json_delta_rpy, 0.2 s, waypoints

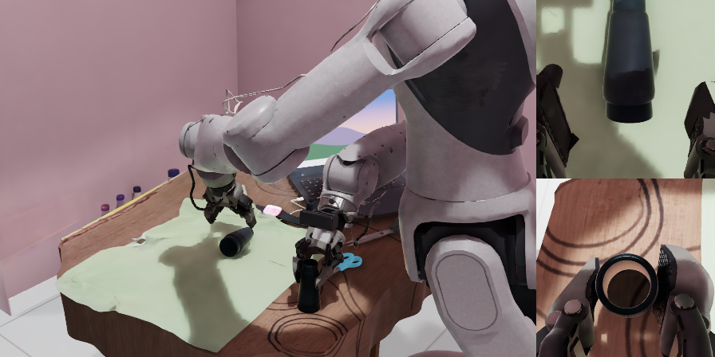R 195 173 67, 4 79 -61, 100 -4 1, 37. L 427 41 85, 2 -43 -90, -100 -4 0, 78. Camera -241 1241 817, 40 -82 -42, -90 -44 0

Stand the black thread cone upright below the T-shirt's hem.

{"right": {"position": {"x": 0.0, "y": 0.0, "z": -0.7}, "grip": 0.59}, "left": {"position": {"x": 0.1, "y": 0.9, "z": -5.5}, "rotation": {"roll": -0.1, "pitch": 0.0, "yaw": 0.1}, "grip": 0.65}}
